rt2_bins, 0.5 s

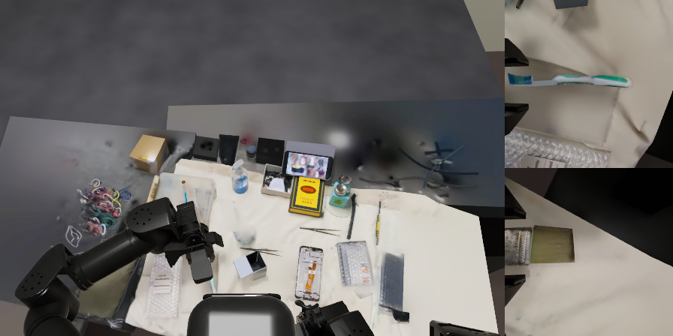R 132 -173 25, -4 13 -99, 95 31 0, 54. L 330 110 89, -19 -5 -98, -24 97 0, 38. Camera 48 -14 1179, 46 -2 -89, -4 -100 1

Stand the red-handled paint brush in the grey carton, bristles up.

0 128 128 120 128 128 128 122 128 128 128 128 128 128 163
